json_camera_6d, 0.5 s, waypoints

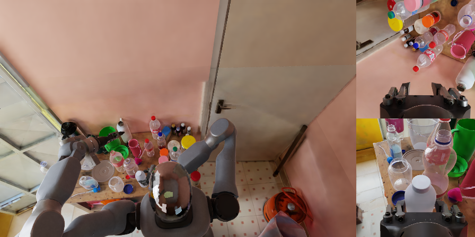R -228 359 1272, -67 23 71, 29 -80 53, 57. L -308 84 1101, 41 -19 89, -79 41 45, 44. Camera 1407, -2 -56 -83
{"right": {"position": [-0.228, 0.359, 1.272], "rotation": [-0.687, -0.557, -0.466, 0.286, -0.798, 0.531], "gripper": 0.057}, "left": {"position": [-0.308, 0.084, 1.101], "rotation": [0.450, 0.893, -0.016, -0.794, 0.409, 0.450], "gripper": 0.044}}

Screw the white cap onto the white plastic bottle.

{"right": {"position": [-0.230, 0.370, 1.286], "rotation": [-0.689, -0.555, -0.465, 0.284, -0.798, 0.532], "gripper": 0.038}, "left": {"position": [-0.317, 0.086, 1.100], "rotation": [0.503, 0.863, -0.050, -0.763, 0.471, 0.443], "gripper": 0.045}}
